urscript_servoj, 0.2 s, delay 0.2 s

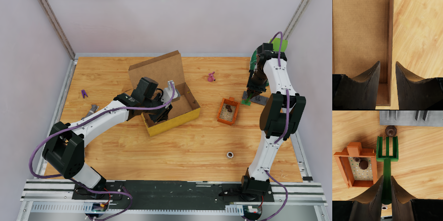R joints -8 119 109 -69 1 11, 408 -358 110, 16 -6 -99, -32 -95 0, 13. L joints -37 90 65 -26 21 20, 287 31 133, 27 -65 -71, -91 -42 5, 23. Camera -162 10 956, 50 2 -87, 1 -100 -1
servoj([-0.1397, 2.0814, 1.9035, -1.2130, 0.0256, 0.1977]) # right
rq_move(218) # right
servoj([-0.6412, 1.5639, 1.1425, -0.4456, 0.3683, 0.3439]) # left
rq_move(188) # left

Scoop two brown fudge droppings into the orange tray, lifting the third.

servoj([-0.1532, 2.1025, 1.9155, -1.2100, 0.0215, 0.1914]) # right
rq_move(255) # right
rq_move(186) # left
